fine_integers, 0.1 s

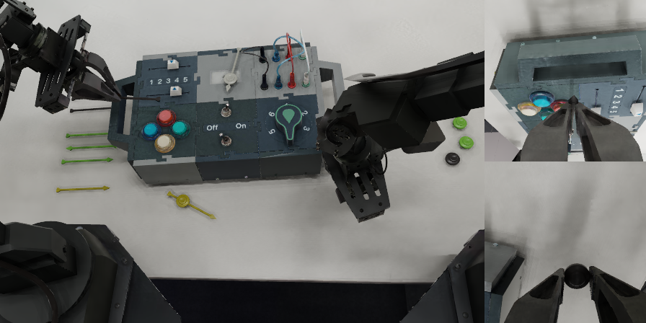R 151 -88 86, 2 -9 -100, -95 -30 0, 20. L 291 271 135, -3 -47 -88, 100 -5 -1, 2. Camera -105 6 706, 44 9 -90, 3 -100 -8
15141,-8792,8643,24883,-18172,1121,1974,29080,27147,13522,19964,19074,-5082,241

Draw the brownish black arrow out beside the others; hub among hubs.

15916,-10983,7890,25701,-16766,1324,1634,31462,29624,13614,19766,19177,-5026,0
